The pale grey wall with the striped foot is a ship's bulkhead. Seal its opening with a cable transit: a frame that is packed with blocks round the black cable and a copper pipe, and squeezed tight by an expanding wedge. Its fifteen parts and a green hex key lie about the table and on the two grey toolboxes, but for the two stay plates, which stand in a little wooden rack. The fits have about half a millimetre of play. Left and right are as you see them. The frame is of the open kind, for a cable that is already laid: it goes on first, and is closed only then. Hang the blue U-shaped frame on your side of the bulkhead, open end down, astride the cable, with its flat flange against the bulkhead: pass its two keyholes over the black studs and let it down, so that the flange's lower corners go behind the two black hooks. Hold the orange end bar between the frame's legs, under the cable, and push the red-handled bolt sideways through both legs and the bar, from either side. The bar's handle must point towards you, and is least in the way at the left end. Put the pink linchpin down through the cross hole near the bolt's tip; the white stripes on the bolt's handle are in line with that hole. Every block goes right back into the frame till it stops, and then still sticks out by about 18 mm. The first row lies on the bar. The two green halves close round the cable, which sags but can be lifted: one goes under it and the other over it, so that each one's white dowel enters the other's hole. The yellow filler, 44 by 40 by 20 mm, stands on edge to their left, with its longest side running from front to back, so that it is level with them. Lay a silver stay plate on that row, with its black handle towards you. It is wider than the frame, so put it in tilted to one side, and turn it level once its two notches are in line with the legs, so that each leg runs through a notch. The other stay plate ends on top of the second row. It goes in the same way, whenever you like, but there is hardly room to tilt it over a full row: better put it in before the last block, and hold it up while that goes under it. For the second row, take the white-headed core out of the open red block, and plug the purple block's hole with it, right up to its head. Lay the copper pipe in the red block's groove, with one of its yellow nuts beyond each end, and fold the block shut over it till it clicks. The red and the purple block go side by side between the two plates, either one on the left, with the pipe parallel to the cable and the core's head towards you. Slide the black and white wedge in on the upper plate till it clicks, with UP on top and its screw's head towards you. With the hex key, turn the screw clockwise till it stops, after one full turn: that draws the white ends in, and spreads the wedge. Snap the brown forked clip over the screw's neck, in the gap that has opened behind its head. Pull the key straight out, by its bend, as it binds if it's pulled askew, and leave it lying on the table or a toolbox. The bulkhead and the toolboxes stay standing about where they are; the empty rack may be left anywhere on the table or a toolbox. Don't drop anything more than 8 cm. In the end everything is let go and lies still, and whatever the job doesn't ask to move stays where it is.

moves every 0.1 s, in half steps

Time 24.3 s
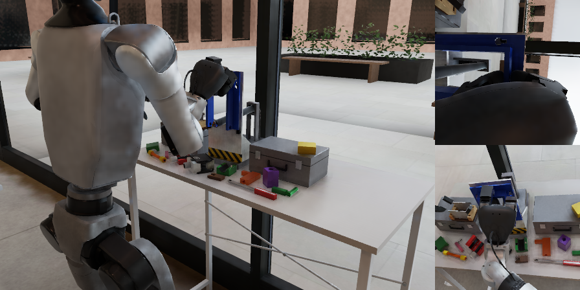C517 R503536497537522590508402520008e485552425 L460556518565573479571453553096e394541480

R491496502
R491494502
R491494502
R491494502
R494494502
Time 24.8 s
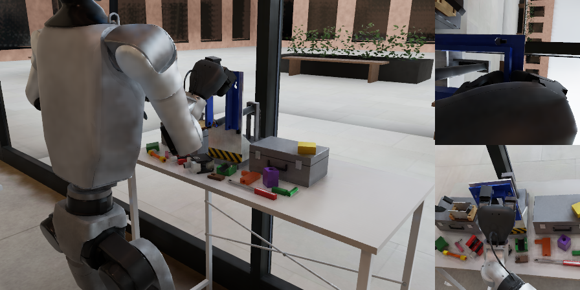C517 R503536497536521591508402520008e484552425 L460556518565573479571453553096e394541480

R496496501
hold
hold
hold
hold
R503500503503500500495
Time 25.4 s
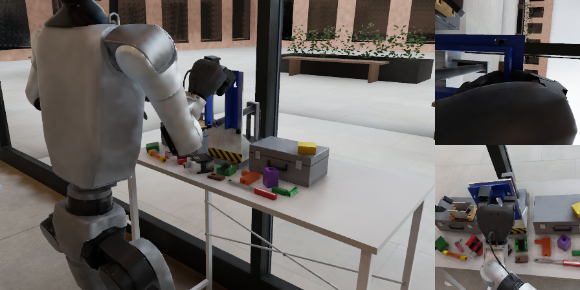C517 R502535497536520591507402519008e484552425 L460556518565573479571453553096e394541480

R505500506507500499495
R509502508
R514506509
R512506511
R512506511
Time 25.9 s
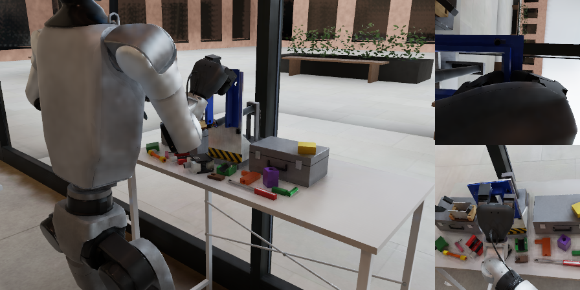C517 R503534499536516592505401515007e484552427 L460556518565573479571453553096e394541480

R512506511
R513506512
R508504509
R500500500500500500496
R500500500
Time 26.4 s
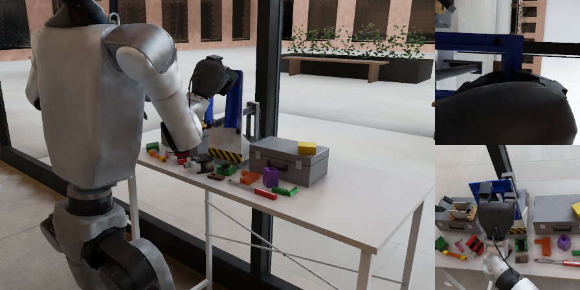C517 R504534500537516592505401515007e484551428 L460556518565573479571453553096e394541480

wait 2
R499504498505500496496
R496506495511500491496
R493506492515500490496
R495508491516500491496
R500506497510500494496
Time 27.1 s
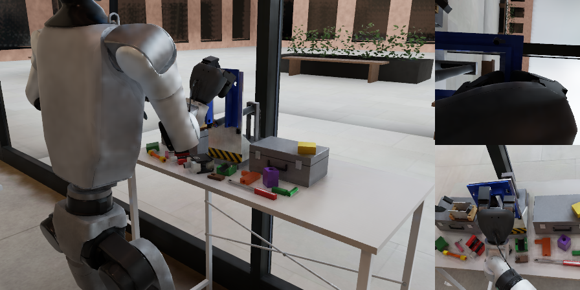C517 R502534499537505593498400506007e483551428 L460556518565573479571453553096e394541480

R505506503
R507504505
R505502503
R507502502
R508502501
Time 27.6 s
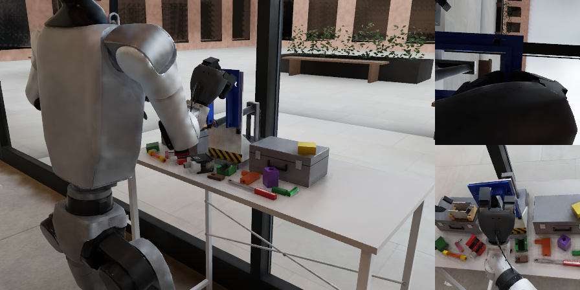C517 R503535499538503593496400505007e483551428 L460556518565573479571453553096e394541480

R508504501
R506504500
R504504502e490502501
R504504502e487502501
R503504503
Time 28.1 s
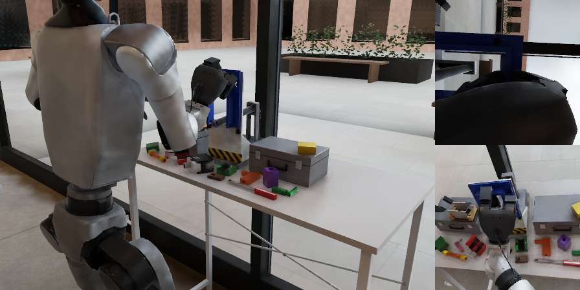C517 R503535499538503593497400504007e482551429 L460556518565573479571453553096e394541480

R500504503
R500502503
R501502502
R503500503
R504500507
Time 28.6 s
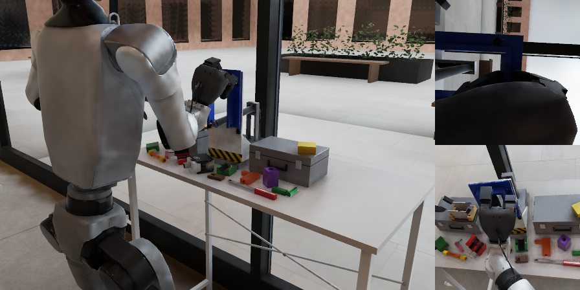C517 R504535499538503593497400505007e482551429 L460556518565573479571453553096e394541480

R506502510
R506502510
R505502506
R504502505
R500500500500500500496
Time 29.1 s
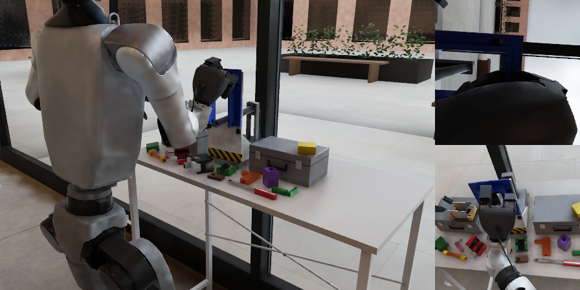C517 R504535500538502593495400504007e482550430 L460556518565573479571453553096e394541480

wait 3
R501506502
R503510500500500503496
R503516500
R503518500
R503520500
R501520502
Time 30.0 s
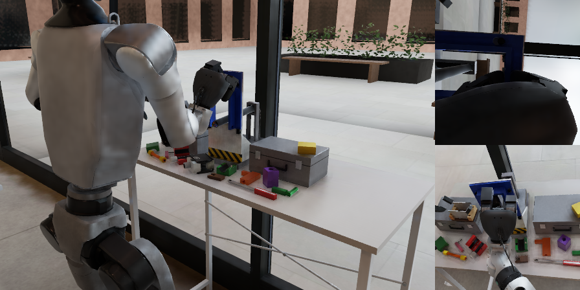C517 R504537500538501593494400503007e482550430 L460556518565573479571453553096e394541480

R501514502
R501508502
R501506502
R501506502
R501508502
R501506502
